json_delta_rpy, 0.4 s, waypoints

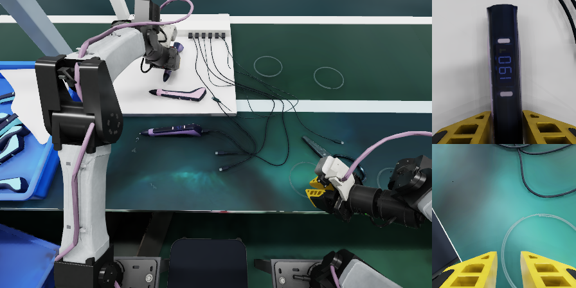R 192 -233 55, 40 58 -71, 82 -57 0, 19. L 622 161 46, 56 -14 -82, -20 -98 4, 23. Camera 53 -3 563, 45 1 -89, 1 -100 0

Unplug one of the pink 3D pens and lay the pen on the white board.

{"right": {"position": {"x": 0.2, "y": 0.8, "z": -0.7}, "rotation": {"roll": 0.4, "pitch": 0.6, "yaw": 0.0}, "grip": 0.19}, "left": {"position": {"x": 18.0, "y": 0.2, "z": -4.0}, "rotation": {"roll": 1.0, "pitch": -3.6, "yaw": 1.2}, "grip": 0.00}}
